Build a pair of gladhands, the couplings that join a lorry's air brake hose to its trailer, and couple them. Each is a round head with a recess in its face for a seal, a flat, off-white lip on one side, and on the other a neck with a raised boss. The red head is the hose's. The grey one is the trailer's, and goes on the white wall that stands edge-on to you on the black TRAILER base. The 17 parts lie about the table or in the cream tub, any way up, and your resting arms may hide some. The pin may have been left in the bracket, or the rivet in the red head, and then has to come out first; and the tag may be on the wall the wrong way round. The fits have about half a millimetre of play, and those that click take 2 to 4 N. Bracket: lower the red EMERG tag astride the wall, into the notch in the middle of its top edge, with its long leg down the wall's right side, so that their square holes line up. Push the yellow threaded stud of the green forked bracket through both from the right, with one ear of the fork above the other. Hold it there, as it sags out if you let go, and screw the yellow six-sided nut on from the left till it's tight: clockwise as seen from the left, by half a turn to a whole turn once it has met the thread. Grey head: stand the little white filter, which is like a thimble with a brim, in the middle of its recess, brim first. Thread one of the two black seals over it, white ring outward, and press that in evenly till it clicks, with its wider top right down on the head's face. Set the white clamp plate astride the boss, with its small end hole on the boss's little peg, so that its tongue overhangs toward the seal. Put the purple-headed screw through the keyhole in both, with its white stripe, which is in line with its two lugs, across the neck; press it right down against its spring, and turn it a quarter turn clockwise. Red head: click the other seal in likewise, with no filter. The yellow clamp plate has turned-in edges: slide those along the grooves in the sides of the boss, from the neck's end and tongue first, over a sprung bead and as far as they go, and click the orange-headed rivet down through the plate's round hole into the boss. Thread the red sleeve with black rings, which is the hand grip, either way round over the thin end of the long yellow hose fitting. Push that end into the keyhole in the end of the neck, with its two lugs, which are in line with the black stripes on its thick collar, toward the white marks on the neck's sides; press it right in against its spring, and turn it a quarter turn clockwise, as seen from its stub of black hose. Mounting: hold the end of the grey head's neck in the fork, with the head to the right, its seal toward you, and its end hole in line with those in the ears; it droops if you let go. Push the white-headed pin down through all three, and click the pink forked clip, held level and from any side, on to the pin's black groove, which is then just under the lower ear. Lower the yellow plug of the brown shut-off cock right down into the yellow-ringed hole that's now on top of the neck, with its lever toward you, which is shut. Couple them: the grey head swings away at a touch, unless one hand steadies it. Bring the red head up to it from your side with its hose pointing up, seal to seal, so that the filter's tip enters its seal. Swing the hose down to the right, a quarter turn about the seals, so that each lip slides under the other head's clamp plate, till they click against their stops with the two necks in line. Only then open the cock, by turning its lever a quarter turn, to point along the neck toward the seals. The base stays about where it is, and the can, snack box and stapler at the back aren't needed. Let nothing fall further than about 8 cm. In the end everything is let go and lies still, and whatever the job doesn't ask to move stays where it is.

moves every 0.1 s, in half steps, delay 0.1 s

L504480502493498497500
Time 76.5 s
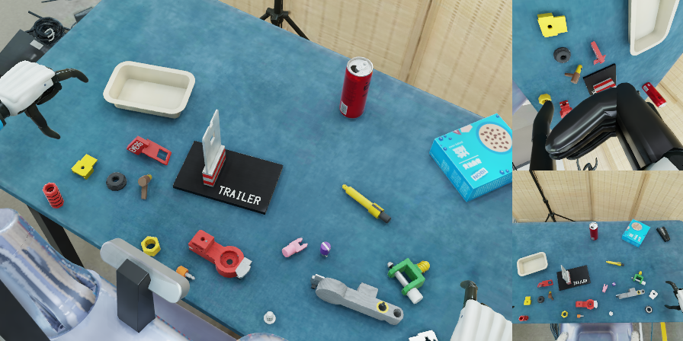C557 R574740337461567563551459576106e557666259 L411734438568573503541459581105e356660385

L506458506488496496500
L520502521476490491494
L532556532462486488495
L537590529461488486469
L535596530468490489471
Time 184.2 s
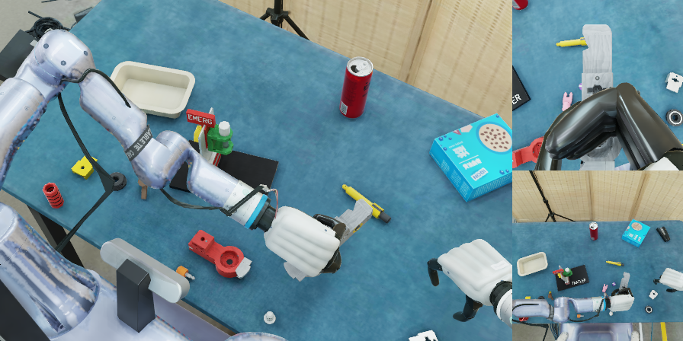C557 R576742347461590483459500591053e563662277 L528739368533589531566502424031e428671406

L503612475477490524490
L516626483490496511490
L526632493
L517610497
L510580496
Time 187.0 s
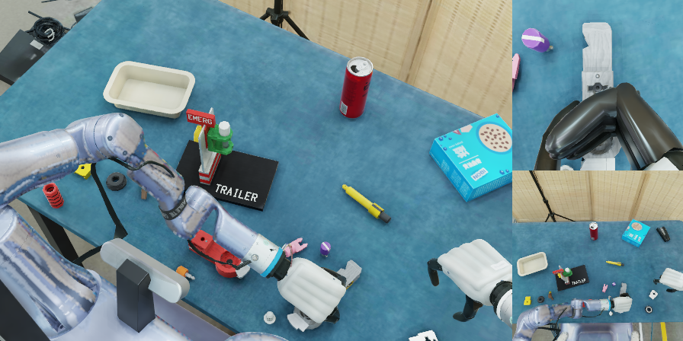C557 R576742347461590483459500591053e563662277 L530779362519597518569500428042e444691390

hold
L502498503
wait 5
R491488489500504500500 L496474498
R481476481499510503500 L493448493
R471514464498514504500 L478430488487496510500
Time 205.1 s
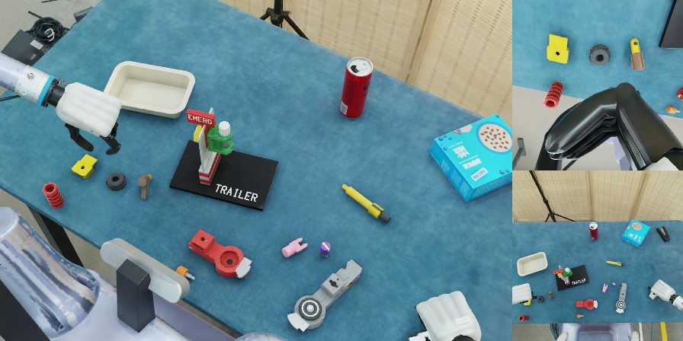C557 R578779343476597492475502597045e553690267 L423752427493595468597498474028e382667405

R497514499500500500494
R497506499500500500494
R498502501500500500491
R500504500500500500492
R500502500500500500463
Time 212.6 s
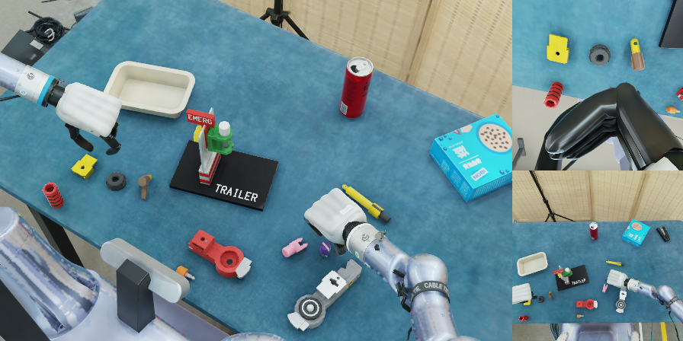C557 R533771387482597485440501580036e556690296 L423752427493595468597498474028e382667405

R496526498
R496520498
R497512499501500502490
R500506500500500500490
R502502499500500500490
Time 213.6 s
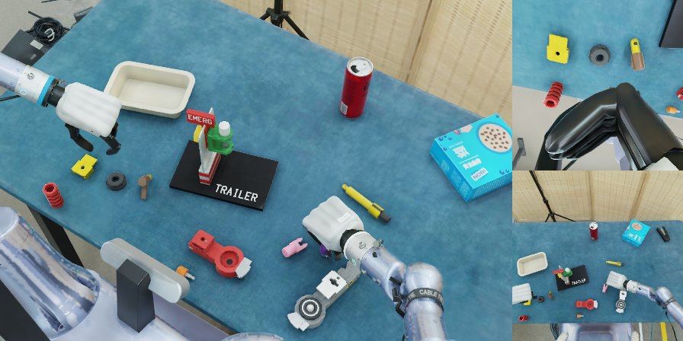C557 R533777387480597485440500580017e554693296 L423752427493595468597498474029e382667405

R500500500500500500487
hold
R500474500
R500448500
R506432475500494500490
R512428450500488500490
R515448421498486501490
R516466403498486501490
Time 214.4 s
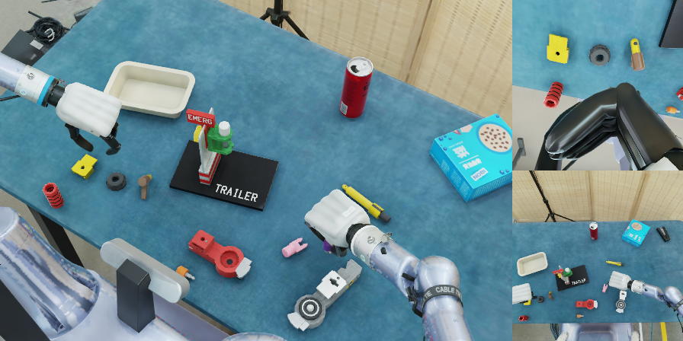C557 R533763380481597484436500576017e560683291 L423752427493595468597498474029e382667405

R510498425498488501490
R508520455498492501490
R502518480
R499506491
hold
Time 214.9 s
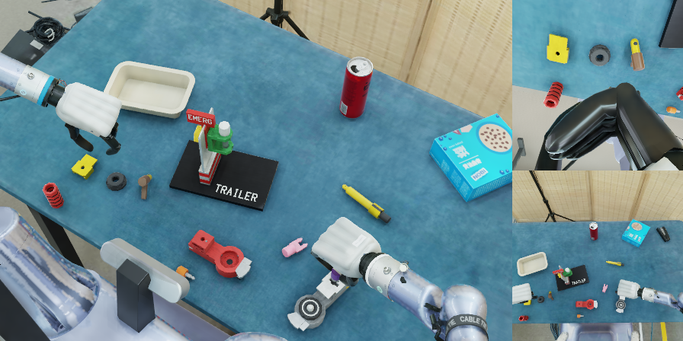C557 R535763368482597482430500571017e561680282 L423752427493595468597498474029e382667405

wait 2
R497504499501502497490
R497506499
R499508498
R501510497
R501512497
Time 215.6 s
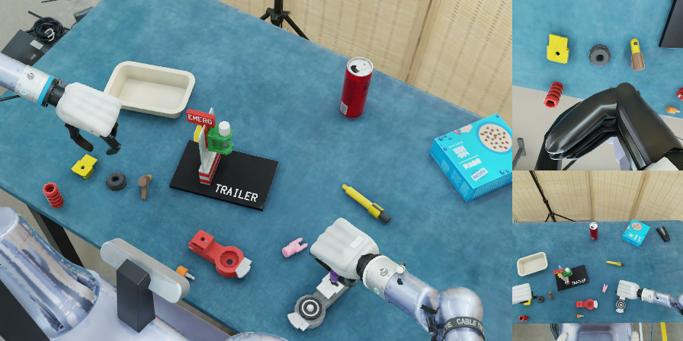C557 R535763367483597483430501572017e560681281 L423752427493595468597498474029e382667405

R501512497
R499510498
R499510498
R502506499
R502504499
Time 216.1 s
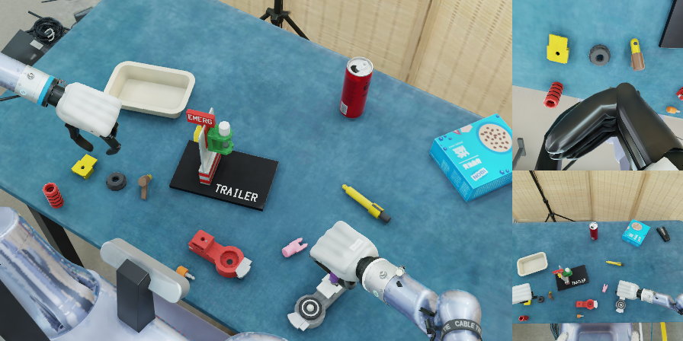C557 R535766367483597482431501572017e560683282 L423752427493595468597498474029e382667405

hold
hold
hold
R500504500
R500506500
R500508500
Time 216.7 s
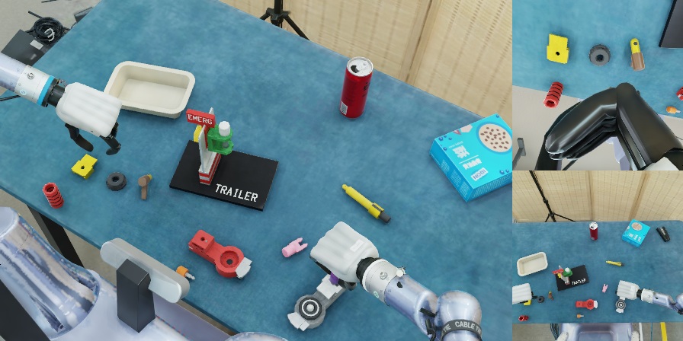C557 R535766367483597482431501572017e560683282 L423752427493595468597498474029e382667405

R500508500
R500504500
hold
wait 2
R500504500
R500506500
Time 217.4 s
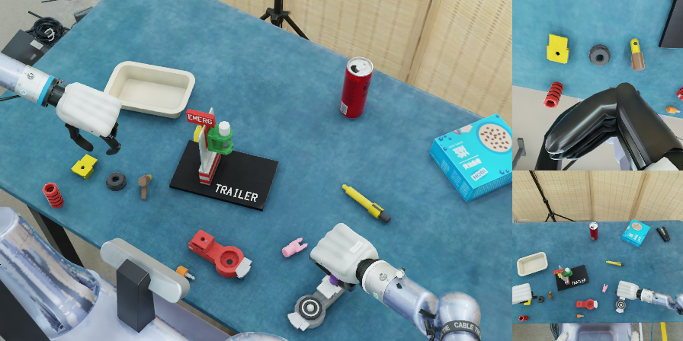C557 R535767367483597482431501572017e559684282 L423752427493595468597498474029e382667405

R501510497500502500490
R501512494
R502508496
R501504497
hold
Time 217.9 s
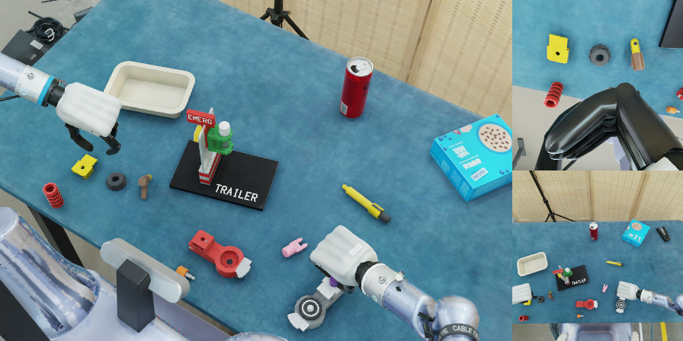C557 R535769367483597483431500572017e559685281 L423752427493595468597498474029e382667405

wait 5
R501502497502522499490
R502502496503544501490
R504504495501552502490
R502504496500554500490
R502504496498554501490
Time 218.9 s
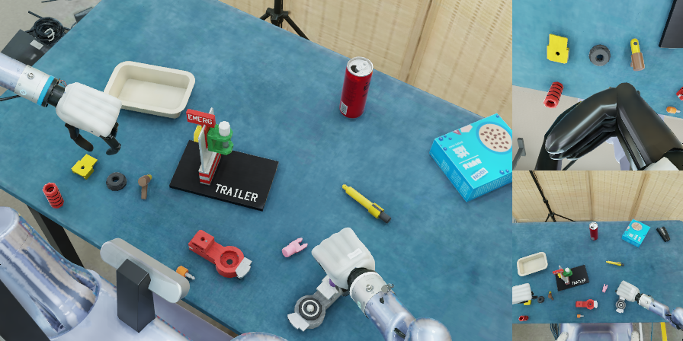C557 R535769367479597490455499589017e555689271 L423752427493595468597498474029e382667405

R502504496498552501490
R502504496498552501490
R502504496500554500490
R502504496500554500490
R501504497498554501490e437566513
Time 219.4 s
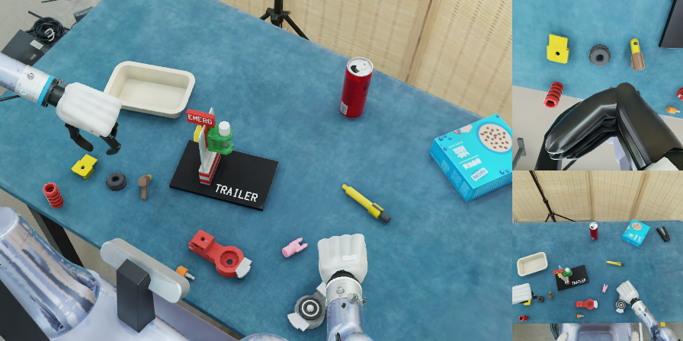C557 R535769367477597502500498600017e544702264 L423752427493595468597498474029e382667405

R502504496498532501490e470534516
R502504496497508499490
R501504497
R501504497
R501504497
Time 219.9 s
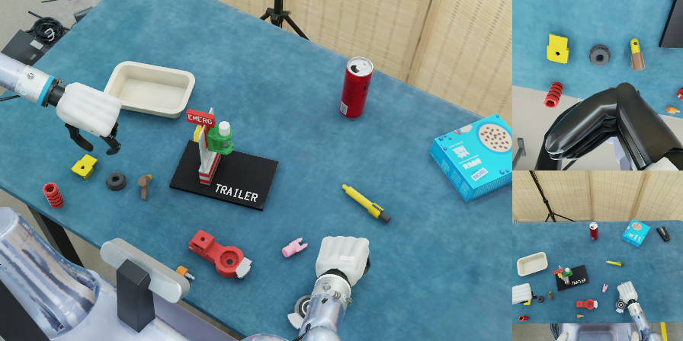C557 R535769367477597505518499598017e537709266 L423752427493595468597498474029e382667405

R501504497
R501504497
R501504497
R501504497
R501504497
R501504497
R501504497
R501504497
R501502497500500500514
R500500500500500500507
R500500500500500500517
R500500500500500500515
R500500500500500500509
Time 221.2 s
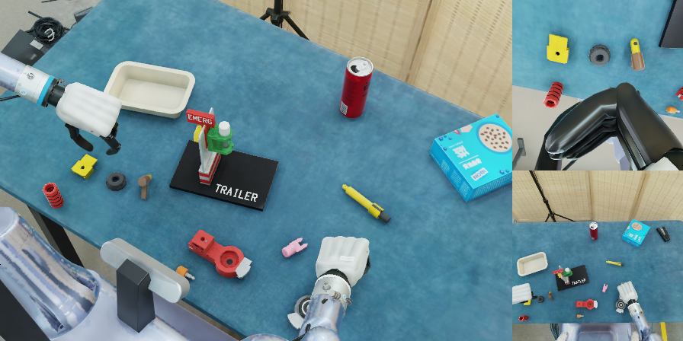C557 R535769367477597505518499598023e537709266 L423752427493595468597498474029e382667405

R500500500500500500505
R501500502500500500505
R501500502500500500505
R498496501500460500500
R498494501500420500500
R511494498501406497500
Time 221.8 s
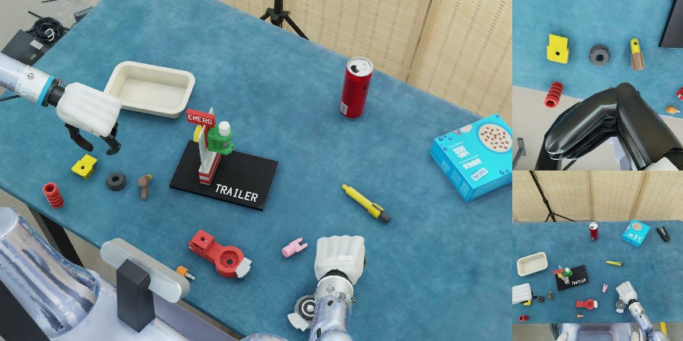C557 R534769367476597501499499600026e543703266 L423752427493595468597498474029e382667405

R504494500502404499500
R497494502501440502490
R495494503501476502490
R495496503500494500477
R501498502500498500480
